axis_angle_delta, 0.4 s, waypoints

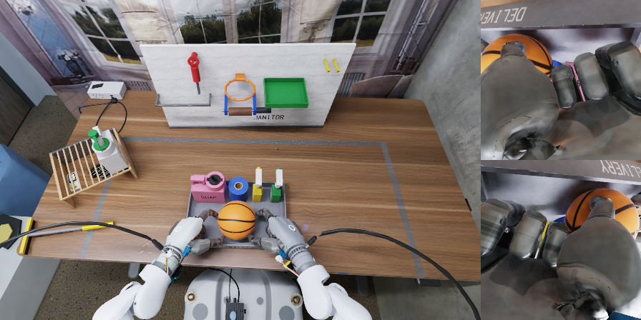R 398 -32 47, 18 58 -79, -95 30 0, 52, tips -61 -129 236, -60 -194 238, -27 -138 139, -6 -140 136, 14 -147 129. L 395 80 48, 20 -58 -79, 95 32 0, 52, tips -64 126 239, -66 191 240, -27 136 142, -7 138 139, 12 145 130. Camera 152 3 853, 52 1 -85, 2 -100 -1

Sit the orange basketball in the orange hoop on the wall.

right position: 0.0 0.1 2.0; rotation: 0.92 -0.21 0.32 0.2; gripper: 5.4; thumb: 0.0 0.0 0.0
left position: 0.0 0.0 2.0; rotation: -0.81 -0.29 -0.52 0.2; gripper: 5.4
